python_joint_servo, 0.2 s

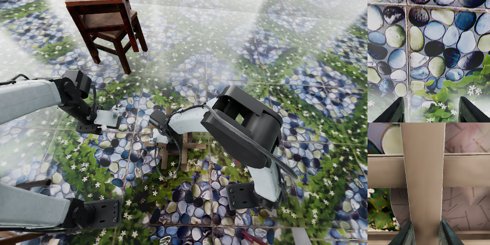R joints 49 129 71 -32 0 -33, 238 -15 68, -1 0 -100, 99 -14 -1, 24. L joints -2 103 62 -49 0 92, 302 277 180, 0 0 -100, -100 7 0, 49. Camera 55 0 724, 40 -9 -91, -11 -99 5
right.servo_j([0.856, 2.247, 1.233, -0.565, -0.005, -0.580])
right.gripper.move(0.024)
left.servo_j([-0.043, 1.796, 1.081, -0.858, 0.002, 1.601])
left.gripper.move(0.049)

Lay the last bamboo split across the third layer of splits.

right.servo_j([0.855, 2.247, 1.231, -0.562, -0.005, -0.581])
right.gripper.move(0.050)
left.gripper.move(0.050)
